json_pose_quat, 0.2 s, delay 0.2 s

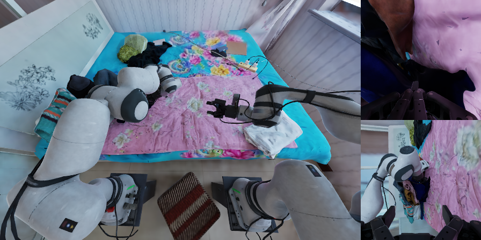R 455 -143 190, 36 90 -24, -9 -23 -97, 89. L 595 343 68, -28 89 -35, -34 -44 -83, 1. Camera 75 5 715, 48 3 -88, 3 -100 -2
{"right": {"position": [0.455, -0.143, 0.190], "rotation": [0.604, -0.775, 0.149, -0.116], "gripper": 0.089}, "left": {"position": [0.595, 0.343, 0.068], "rotation": [0.526, -0.820, 0.067, 0.215], "gripper": 0.001}}

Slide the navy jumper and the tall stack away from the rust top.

{"left": {"position": [0.572, 0.339, 0.066], "rotation": [0.527, -0.820, 0.075, 0.210], "gripper": 0.000}}
